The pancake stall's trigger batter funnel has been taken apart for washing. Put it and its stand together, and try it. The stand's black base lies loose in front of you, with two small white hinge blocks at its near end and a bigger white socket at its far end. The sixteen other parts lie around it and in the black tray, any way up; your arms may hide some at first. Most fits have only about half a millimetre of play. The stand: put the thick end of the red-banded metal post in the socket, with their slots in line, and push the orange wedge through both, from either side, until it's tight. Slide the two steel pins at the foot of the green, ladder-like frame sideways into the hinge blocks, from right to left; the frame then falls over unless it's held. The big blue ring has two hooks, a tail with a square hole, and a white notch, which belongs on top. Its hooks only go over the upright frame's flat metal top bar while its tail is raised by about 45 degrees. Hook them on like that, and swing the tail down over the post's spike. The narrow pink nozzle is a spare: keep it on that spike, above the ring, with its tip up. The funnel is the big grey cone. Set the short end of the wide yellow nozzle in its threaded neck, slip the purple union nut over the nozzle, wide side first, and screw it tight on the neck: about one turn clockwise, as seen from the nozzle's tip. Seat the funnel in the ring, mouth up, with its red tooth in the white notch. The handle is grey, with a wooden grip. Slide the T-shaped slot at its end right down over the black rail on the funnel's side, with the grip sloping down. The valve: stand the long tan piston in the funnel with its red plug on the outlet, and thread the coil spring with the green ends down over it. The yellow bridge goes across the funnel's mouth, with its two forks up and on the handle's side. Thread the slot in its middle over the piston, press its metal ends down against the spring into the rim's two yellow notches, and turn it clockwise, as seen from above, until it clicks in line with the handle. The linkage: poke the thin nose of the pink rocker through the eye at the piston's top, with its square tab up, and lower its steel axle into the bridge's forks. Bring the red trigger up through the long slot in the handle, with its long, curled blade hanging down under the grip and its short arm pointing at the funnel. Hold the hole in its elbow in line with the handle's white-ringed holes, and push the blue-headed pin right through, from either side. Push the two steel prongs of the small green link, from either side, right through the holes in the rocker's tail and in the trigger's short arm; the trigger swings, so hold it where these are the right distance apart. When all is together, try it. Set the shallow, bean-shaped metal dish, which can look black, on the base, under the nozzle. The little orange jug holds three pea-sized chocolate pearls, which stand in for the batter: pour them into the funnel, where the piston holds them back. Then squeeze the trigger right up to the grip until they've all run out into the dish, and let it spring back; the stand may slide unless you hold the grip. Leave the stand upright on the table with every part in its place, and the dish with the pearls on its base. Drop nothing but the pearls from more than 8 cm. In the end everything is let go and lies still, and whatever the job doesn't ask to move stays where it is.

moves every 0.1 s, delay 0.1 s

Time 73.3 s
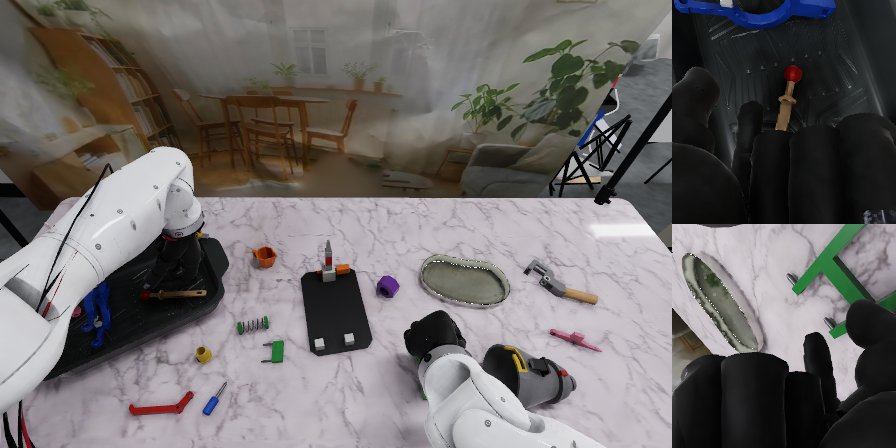C548 R545663315518598500502500400025e602602230 L410652346439542433503586550025e418581285

L476509494492510516500
L480502497496506512500
L483502497497506510500
L485504497496507510500
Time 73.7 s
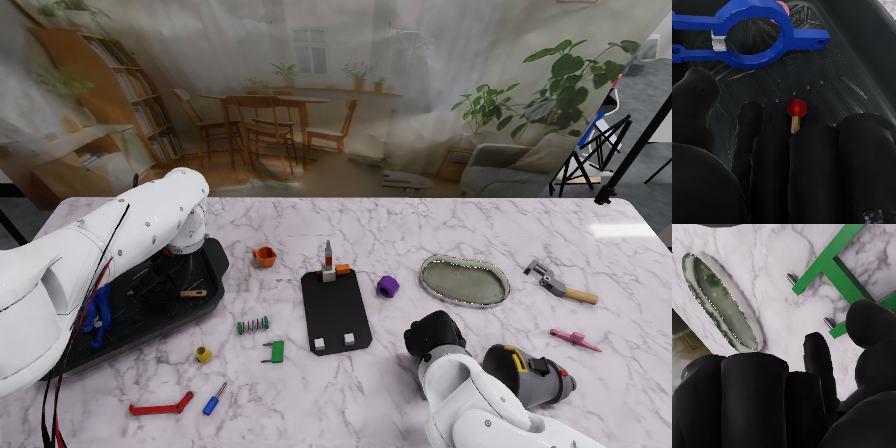C548 R545663315518598500502500400025e602602230 L404655344427526437495590544025e421578287

L484505497496507511500
L489501499498504507500
L491501499498503505500
L492501499498503505500
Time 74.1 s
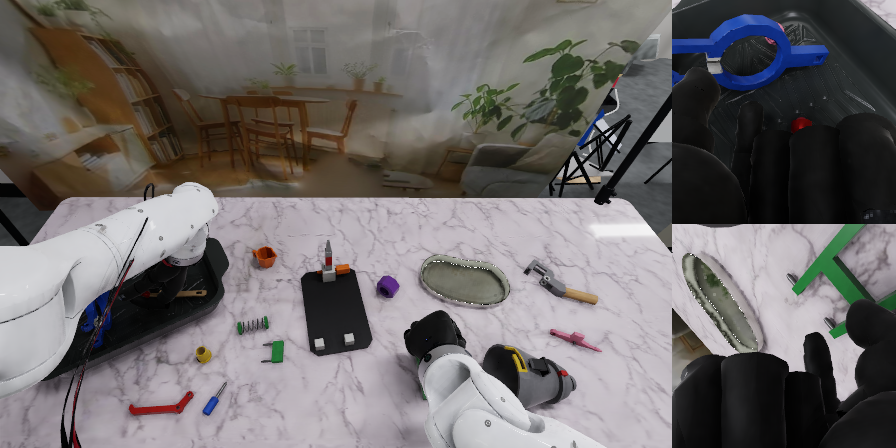C548 R545663315518598500502500400025e602602230 L400657343421516441489591540025e424577288

L490501499498503506500
L491502499498503505500
L492501499498503506500
L492500499498503506500
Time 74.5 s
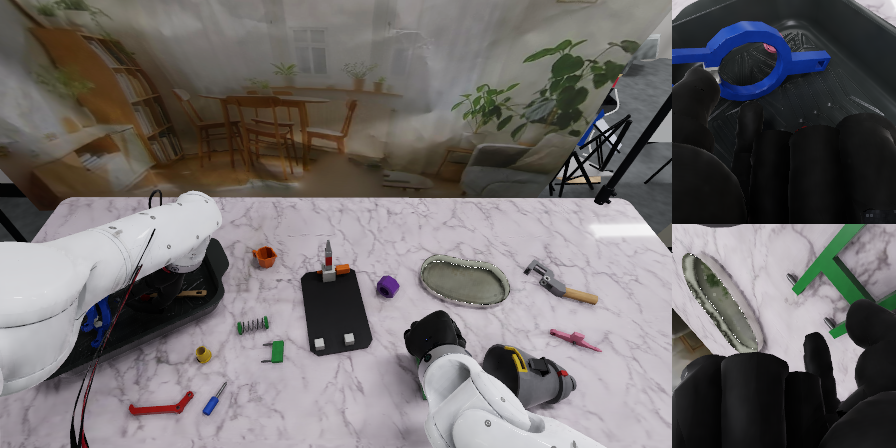C548 R545663315518598500502500400025e602602230 L396658342417508445484591538025e426577289

L493501500498503504500
L495500501499502503500
L497497502
L499498501
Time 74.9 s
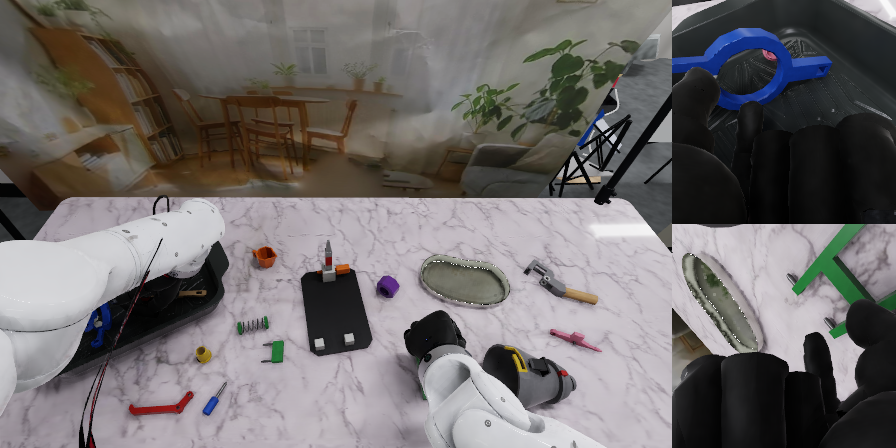C548 R545663315518598500502500400025e602602230 L395659342416505446482591536025e428577289

hold
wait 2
R505510501 L489498498501500500500
R510519501 L480498495
R510516499 L484498496
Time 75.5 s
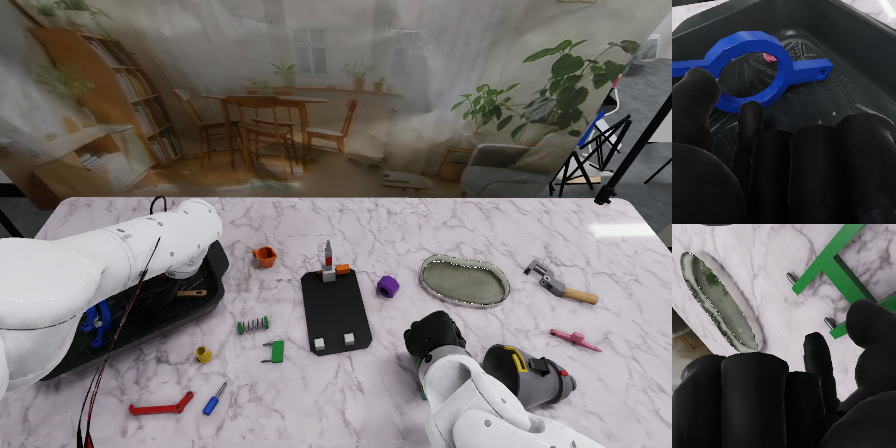C548 R546666316517598501502500400025e603602229 L391658341416505446482591537025e425576289

R509514499 L490499497
R507514501 L489500496
R507512499 L488499497e491489501
R506510499 L492499498e495489502
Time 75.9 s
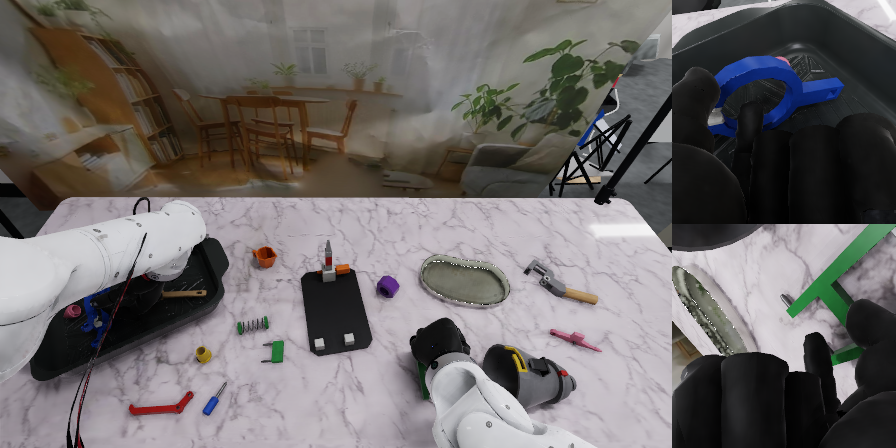C548 R549671316518598500502500400026e603602228 L387658339416506446482591537025e420574289

R505510500 L491497500
R506510500 L491499498
R503506500 L494500498
R502505500 L496499499
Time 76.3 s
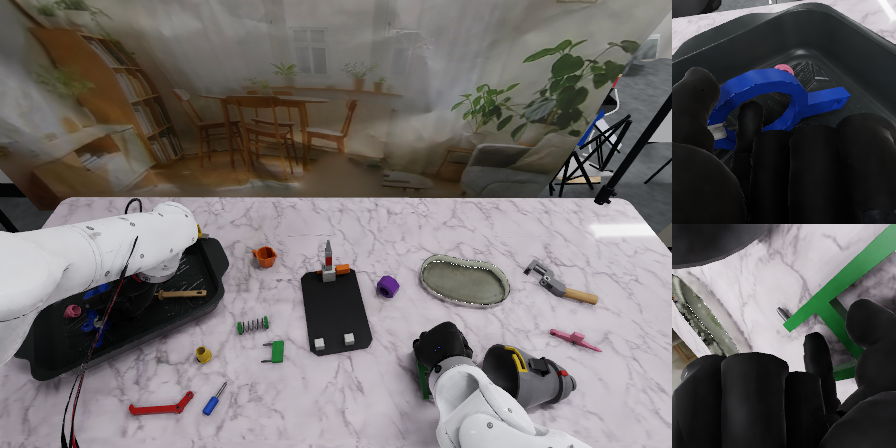C548 R551674316518598500502500400026e603602228 L384657338416505446482591537025e419572289

R502506500 L495499499
R500506499500500500492 L497500498501501500489e498491502
R496504499500500500492 L499502497501501500489e499491502
R494504499500500500478 L499500497500501501479
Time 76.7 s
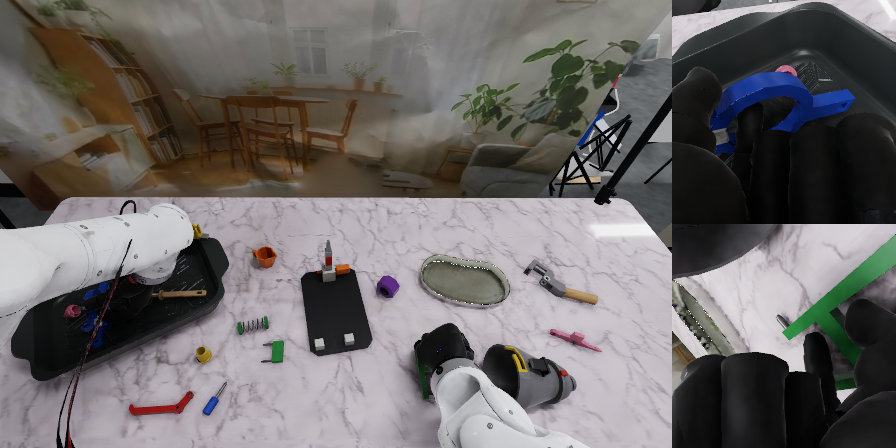C548 R551675316518598501502501400021e602603228 L382658337415505447482591538018e418570289

R495504499500500500482 L500501496500500500484
R498504499 L499500498500500500494
R499503499 L499500500500500500494
R499503499 L500500501500500500494
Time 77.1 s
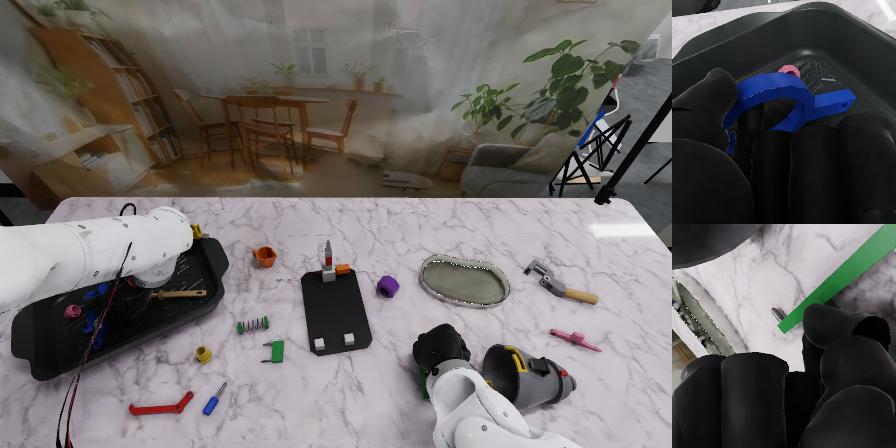C548 R550675316518598502502501400000e602603228 L383658336415506447482591538010e417569289

R499503499
R499503498
R499503498
R499503498
R499503498
R499498498499500501516
R499494498499500501516
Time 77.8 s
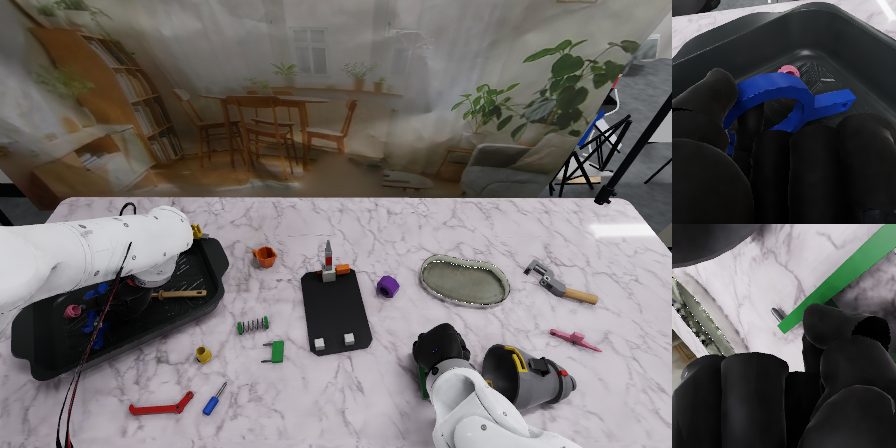C548 R550675316518598502502501400002e602603228 L383658336416506447482591538010e417569289

R499495498499499500511
R500497500
hold
hold
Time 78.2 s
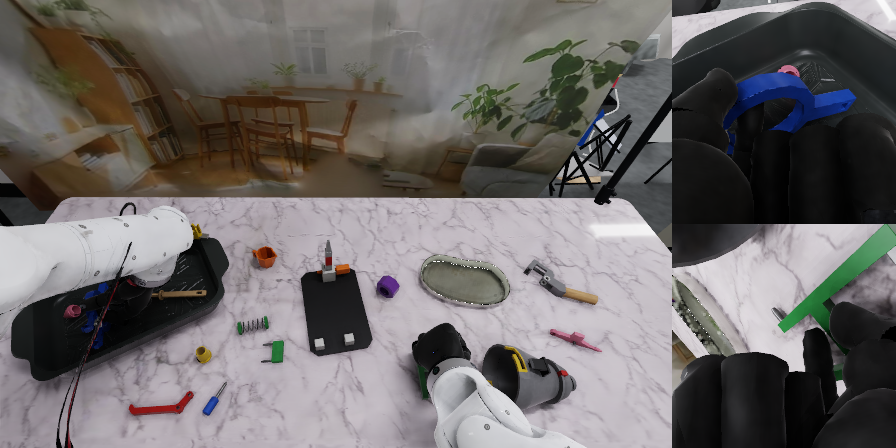C548 R550674316518598501502500400013e603602227 L383658336416506447482591538010e417569289

R501497500500501505515
R502495500500502511515
R504499501500501508507
R503504501
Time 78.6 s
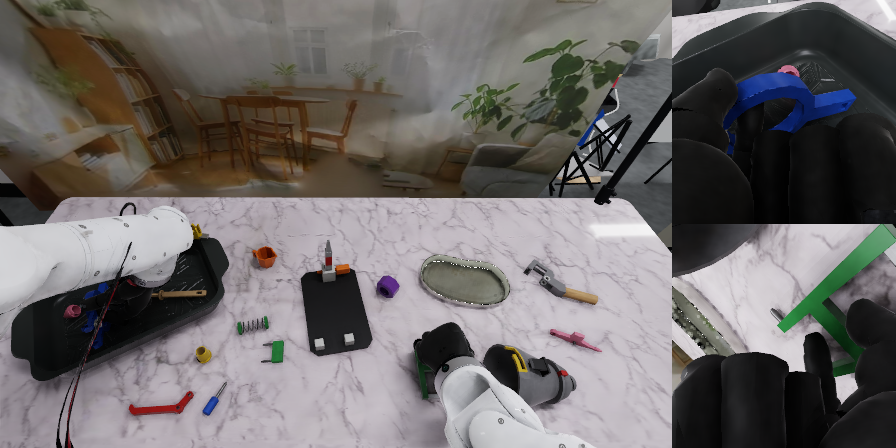C548 R550673316508600500501500400026e604601226 L383658336415506447482591538010e417569289

R501506500
R498506499500500501493
R495506499500500501493
R496505499
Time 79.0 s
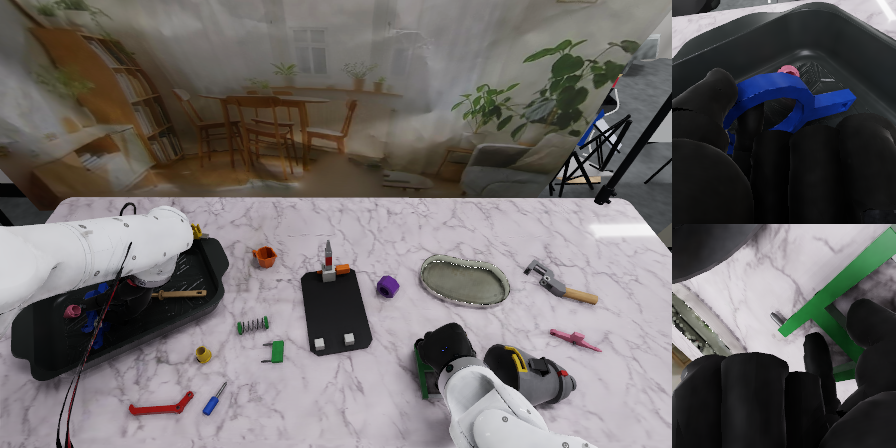C548 R550675316507600500501500400023e604601226 L383658336415506447482591538010e417569289

R498503499
hold
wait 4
R499502500500500500495
R498504500500500500495
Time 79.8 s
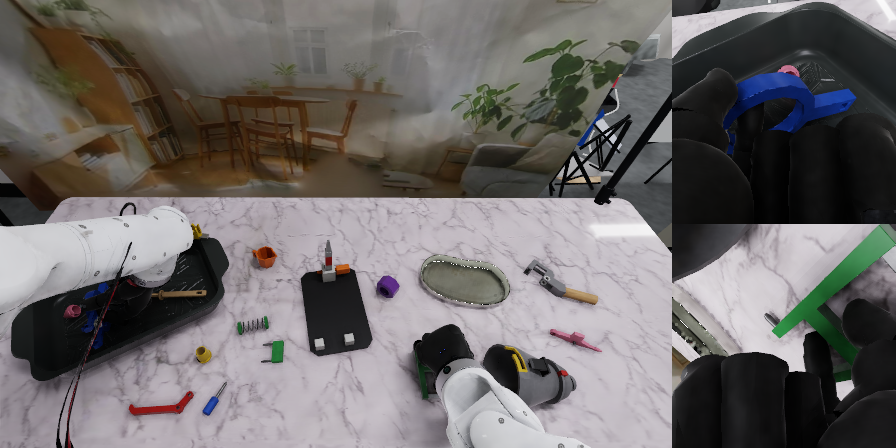C548 R550676316507600500501500400020e603602226 L383658336415506447482591538010e417569289

R499504500500500500484
R500504499499500500486
R500502499499500500493
R500502499499500500494
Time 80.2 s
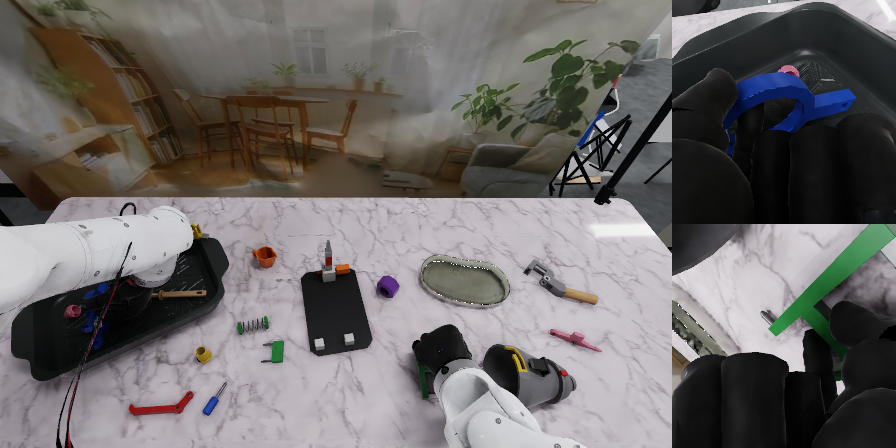C548 R549676316507600501501501400012e603602226 L383658336415506447482591538010e417568289

R500502498499500500494
R500502498
R500502498
R500502498
R500502498
R500502498
R500502498
R500502498
R500497498 L500492500
R500491498 L500485500
R500482500 L499475500
R500474503 L500470500
R499481504 L501481501
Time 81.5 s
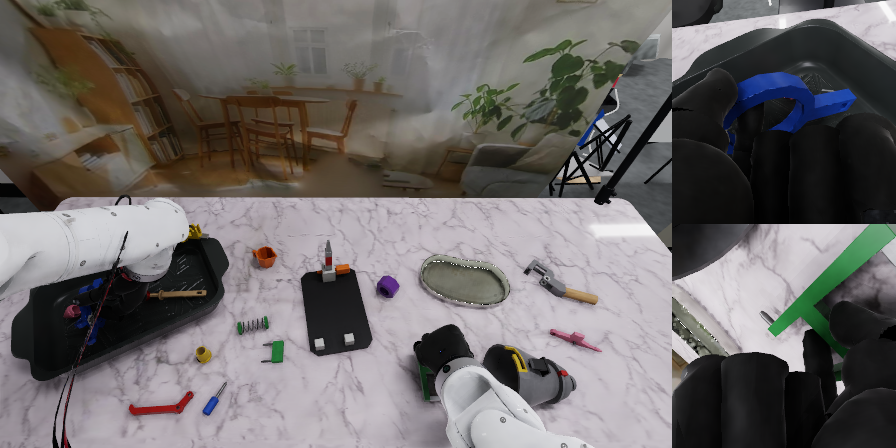C548 R549672315507600498501498400012e604601226 L382650336416505447482591538010e414563289

R499491504 L501494501
R500496503
R500496503
R500496503
R500496503
R500497502
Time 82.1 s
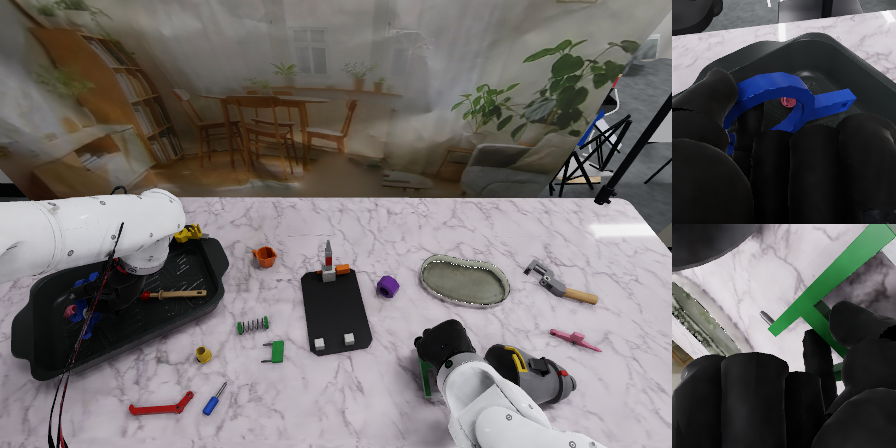C548 R549670315507600499501499400012e605600226 L383648336415506447482591538010e412560289

R500498501
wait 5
Re506493511
Re512484522
Re512481528
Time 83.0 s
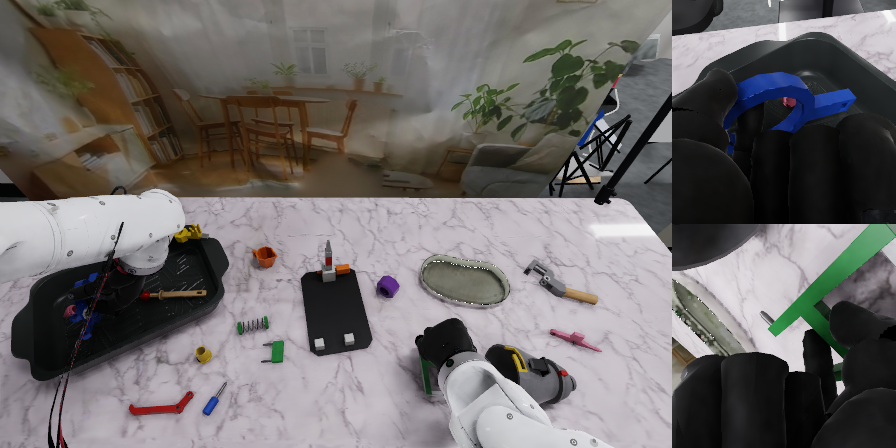C548 R550670316507600500500500400012e607597230 L383648336415506447482591538010e412560289

Re510480529
Re508479530
Re506479531
Re504479530
